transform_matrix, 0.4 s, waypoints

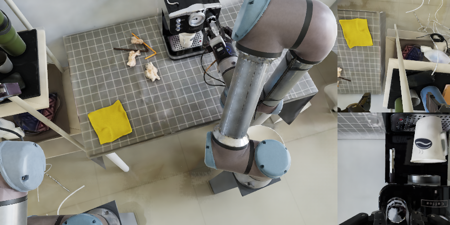R 529 -342 955, 99 -10 0, 10 99 -1, 32. L 377 357 1158, 48 0 -88, 3 100 1, 88. Camera -25 50 1743, 33 -13 -93, -36 -93 0
right matrix: -0.003 0.101 0.995 0.529 -0.005 0.995 -0.101 -0.342 -1.000 -0.005 -0.003 0.955; gripper: 0.032
left matrix: -0.879 0.032 0.477 0.377 0.034 0.999 -0.005 0.357 -0.476 0.012 -0.879 1.158; gripper: 0.088

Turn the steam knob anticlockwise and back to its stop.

right matrix: -0.030 0.097 0.995 0.529 -0.314 0.944 -0.101 -0.342 -0.949 -0.316 0.002 0.956; gripper: 0.000
left matrix: -0.878 0.032 0.477 0.377 0.034 0.999 -0.005 0.357 -0.477 0.012 -0.879 1.158
